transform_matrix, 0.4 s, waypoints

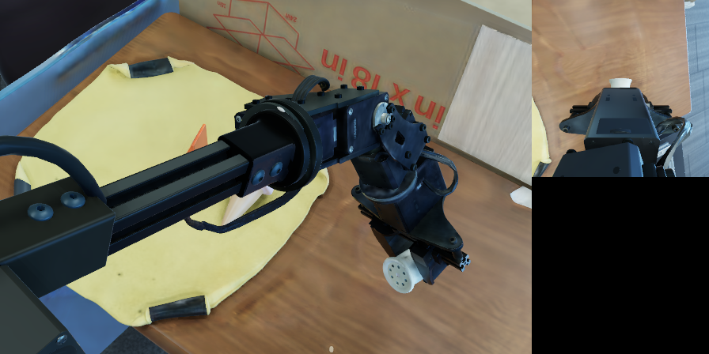R 290 -97 96, 15 -38 -91, -21 -91 35, 25. Camera 13 -152 549, 47 35 -81, 59 -81 0
matrix: 0.965 -0.211 0.153 0.290 -0.139 -0.914 -0.380 -0.097 0.220 0.346 -0.912 0.096; gripper: 0.025

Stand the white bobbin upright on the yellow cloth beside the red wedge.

matrix: 0.976 0.182 0.122 0.294 0.219 -0.824 -0.522 -0.028 0.005 0.536 -0.844 0.124; gripper: 0.000
